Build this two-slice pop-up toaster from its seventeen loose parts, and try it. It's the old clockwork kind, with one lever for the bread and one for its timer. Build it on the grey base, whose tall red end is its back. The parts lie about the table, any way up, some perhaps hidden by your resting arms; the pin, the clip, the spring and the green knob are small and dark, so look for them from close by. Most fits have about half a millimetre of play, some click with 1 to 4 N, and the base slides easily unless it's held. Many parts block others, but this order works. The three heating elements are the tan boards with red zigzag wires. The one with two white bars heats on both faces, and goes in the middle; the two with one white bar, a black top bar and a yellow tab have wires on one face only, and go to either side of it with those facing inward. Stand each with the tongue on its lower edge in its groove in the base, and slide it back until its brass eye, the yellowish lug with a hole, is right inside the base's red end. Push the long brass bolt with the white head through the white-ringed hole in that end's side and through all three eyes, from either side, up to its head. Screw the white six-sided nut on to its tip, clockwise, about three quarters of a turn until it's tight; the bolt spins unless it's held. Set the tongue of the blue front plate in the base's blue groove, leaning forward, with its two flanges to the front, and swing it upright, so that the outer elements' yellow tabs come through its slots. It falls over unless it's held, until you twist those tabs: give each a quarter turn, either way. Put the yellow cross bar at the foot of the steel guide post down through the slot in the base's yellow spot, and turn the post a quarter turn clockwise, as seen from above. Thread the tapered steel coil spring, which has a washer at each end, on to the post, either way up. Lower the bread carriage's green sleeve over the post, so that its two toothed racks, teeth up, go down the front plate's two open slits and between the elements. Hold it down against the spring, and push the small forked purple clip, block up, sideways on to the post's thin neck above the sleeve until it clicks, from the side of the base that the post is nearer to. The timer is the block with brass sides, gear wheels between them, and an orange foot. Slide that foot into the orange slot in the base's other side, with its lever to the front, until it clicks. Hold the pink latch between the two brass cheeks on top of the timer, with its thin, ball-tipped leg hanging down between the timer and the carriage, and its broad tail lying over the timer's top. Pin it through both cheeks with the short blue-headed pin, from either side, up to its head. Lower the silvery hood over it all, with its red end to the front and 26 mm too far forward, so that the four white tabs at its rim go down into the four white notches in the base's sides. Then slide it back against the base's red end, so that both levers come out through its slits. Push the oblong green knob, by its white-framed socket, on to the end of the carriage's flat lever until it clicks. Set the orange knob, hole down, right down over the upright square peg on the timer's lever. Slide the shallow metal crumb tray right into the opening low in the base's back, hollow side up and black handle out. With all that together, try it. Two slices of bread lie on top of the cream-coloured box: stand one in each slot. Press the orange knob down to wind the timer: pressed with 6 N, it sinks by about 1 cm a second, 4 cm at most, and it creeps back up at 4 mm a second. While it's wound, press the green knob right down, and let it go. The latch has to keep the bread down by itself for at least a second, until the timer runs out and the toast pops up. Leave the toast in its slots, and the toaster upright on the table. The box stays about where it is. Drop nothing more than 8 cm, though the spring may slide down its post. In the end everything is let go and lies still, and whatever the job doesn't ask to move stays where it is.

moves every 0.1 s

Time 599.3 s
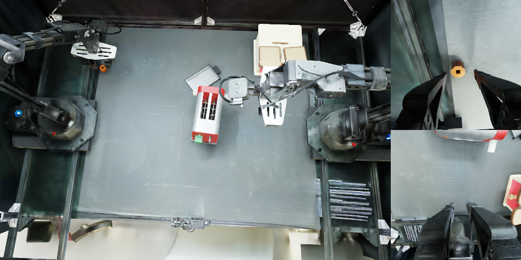C575 R540698317491600500505501600017 L407756377500600500599500489041

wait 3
L499499502
L495497504501501500500
L496499504
L496502504
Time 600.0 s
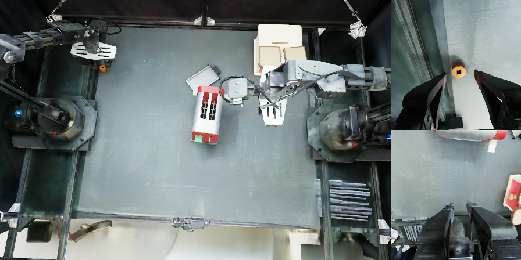C575 R540698317491600500505501600017 L407756377500600500599500489041

L498504503
L497506502
L497505501
L497505500
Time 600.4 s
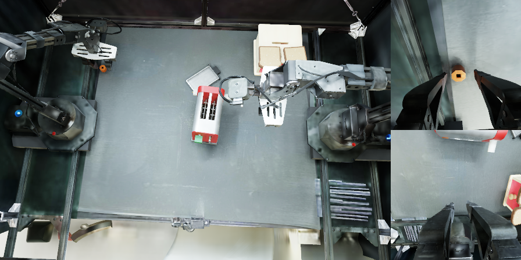C575 R540698317491600500505501600017 L407757378500600501599500489041

L497506499
L497505500
L497504500
L497505500
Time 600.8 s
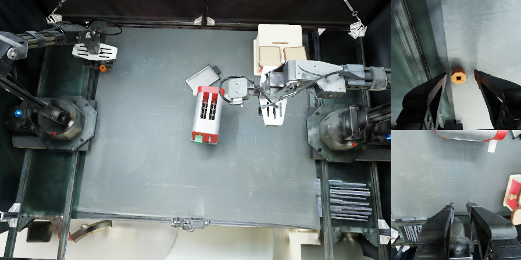C575 R540698317491600500505501600017 L407758378500600501599500489041

L497504499
L496502499
L497501499
L497501499
L497501500
L497501499
L497501500
L497501500
L497501500
L497501500
L497501500
L497501500
L497501500
L497501500
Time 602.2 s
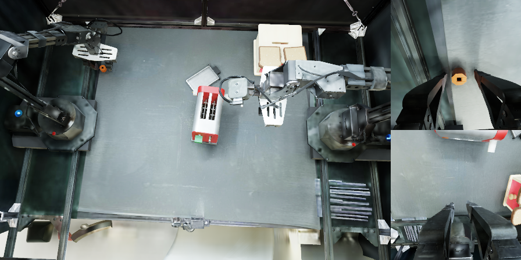C575 R540698317491600500505501600017 L407759378500600501599500489041

L497501499499500500460
L498501499499500500460
L498501499499500500473
L498500499499500500480
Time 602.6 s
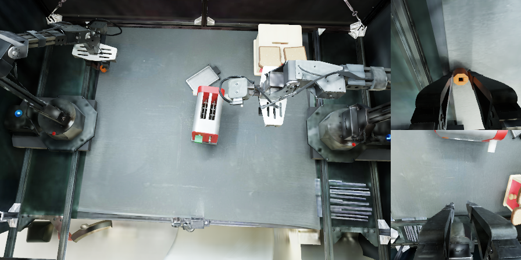C575 R540698317491600500505501600017 L407759378500600501599500488021

L498500499500499500480
L499501499500499500480
L498501499
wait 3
R489495504500501506500 L501487501501501500490
R478490508500502512500 L503473501502503500490
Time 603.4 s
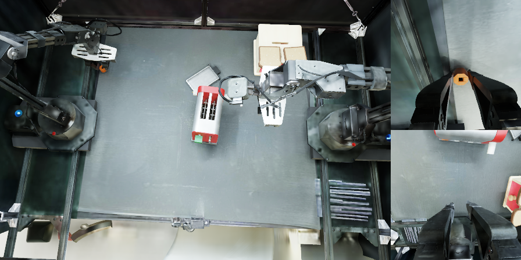C575 R539697317488599500505501600017 L406758378500600500599500488021

R464481516500504522500 L510457503510515498490
R454472522500504528500 L518448506518528495490
R452466526501505531500 L526454504524537494490
R453462528502505531500 L527465499525540495490
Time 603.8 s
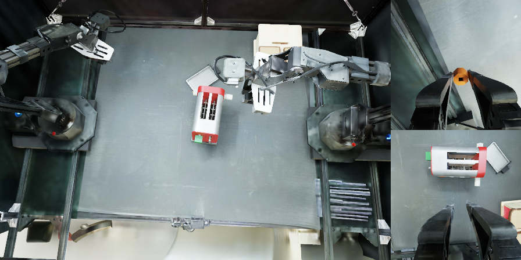C575 R524690325459591502510502599017 L412743378508598520590501456021

R457465527503505528535 L530474498527541496490
R461469525503505525535 L531478497528541496490
R466479521503504519522 L537478499529541495490
R469487518502503515505 L542477501529541495490
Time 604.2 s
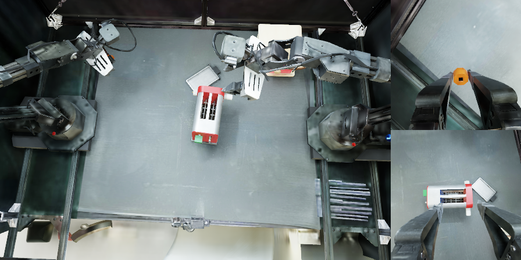C575 R512682333437577508515502599051 L422735378529586542557519420021

R476499512501501509500 L550473503530540495490
R481504508501501505500 L555470503530539495490
R489505504 L563465499531539494490
R495504503 L566462495531537494490
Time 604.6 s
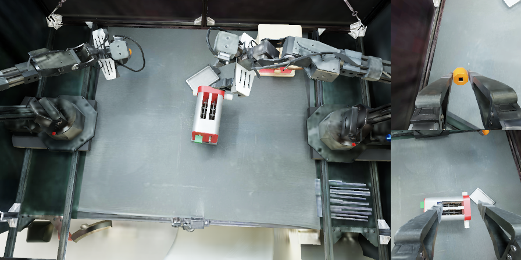C575 R506683336433573510516501599052 L441725378556566550518550415021

R498501500 L570461488531536493490
L571459484530535492490
L572456479530534490490
L571455474529532488490
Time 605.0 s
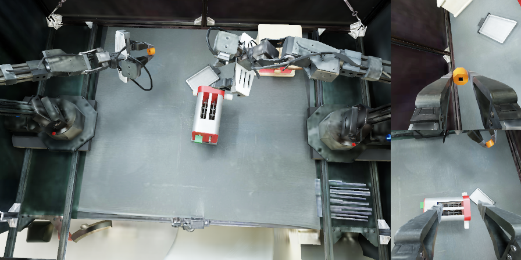C575 R506683336432573510516501599052 L460715373577547543491574434021

L569453467528531486490
R498501500 L566453462526530485490
L561456457525529484490
L557459453524528484490
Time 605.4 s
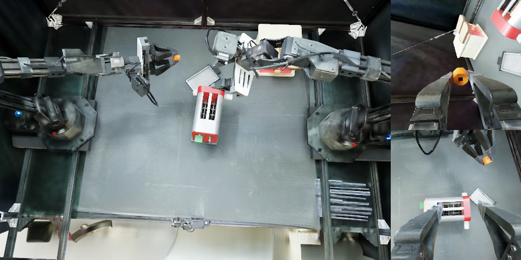C575 R506683336433573510516501599052 L484701358596520518486595472021

L548465452520525484490
L541470454516522485490
L532476459513518487490
L526479463511516488490
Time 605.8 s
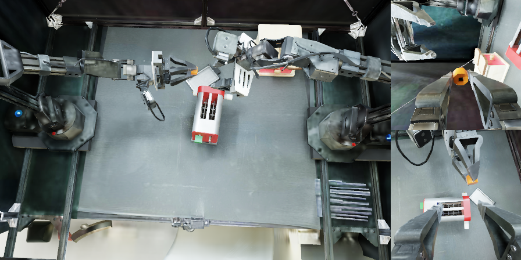C575 R506683336433573510516501599052 L496694345600506497494600493021

L519484471507512490490
L515487478505509492490
L510489486502506495490
L506490492501503497490
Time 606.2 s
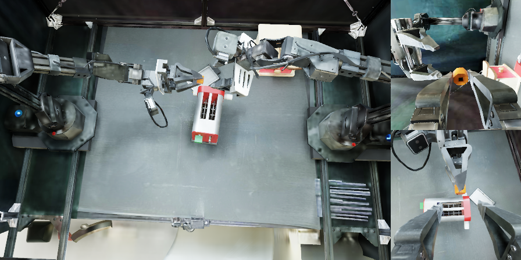C575 R506683336432573510516501599052 L500693337599499486501600501021

L504490496500501497490
L504490497499501497490
L504491497499501497490
L503491497
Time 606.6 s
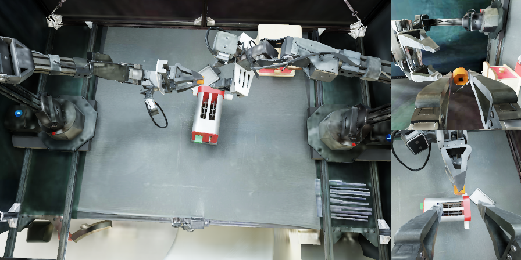C575 R506683336432573510516501599052 L500693337599499485501600502021

L503491497
L503490498
L503490498
L503491498
L503491498
L503491498
L503490498
R500503501501499501500 L503490498
R500505502502498503500 L503491498
R499508503502498502500 L503491498
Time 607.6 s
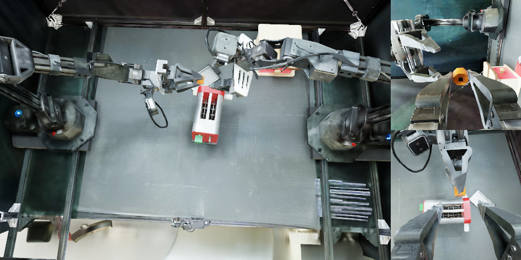C575 R505684336431571510514500599052 L500692337599499485502600502021

R499508503 L503491498
R498508503 L503491498
R496511503 L503491498
R498510502 L503493497
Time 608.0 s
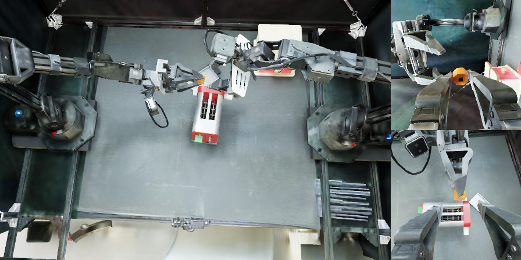C575 R503685337430570510514500599052 L501692337599498485503600502021

R498510503 L502495498
R498510503 L501497499
R498510502
R498510502 L500498500
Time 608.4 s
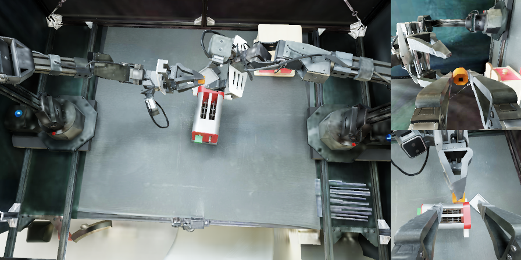C575 R501687337430570510514500599052 L501691336599497485503600501021

R498510502 L500498500
R498509501 L500498500
R500508501 L500498500
R502506501 L500498500
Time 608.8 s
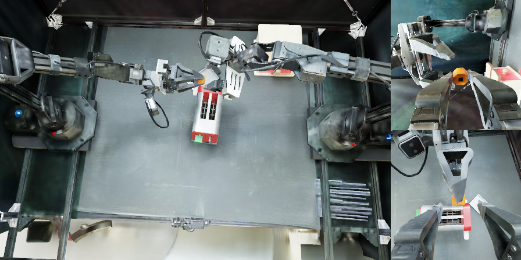C575 R500688337430570510514500599052 L501691336599497485503600501021

R502505501 L500498500
R503505500
R503505501
R503505500
R503505500
R503505500
R503505500
R503505500
R502503501
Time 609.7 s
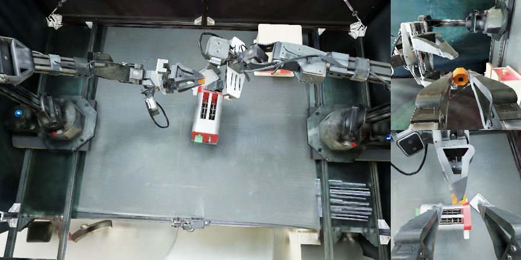C575 R501689337430571510514500599052 L501691336599497485504600501021

hold
hold
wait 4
R501496499500501499500
R501493498499501498500
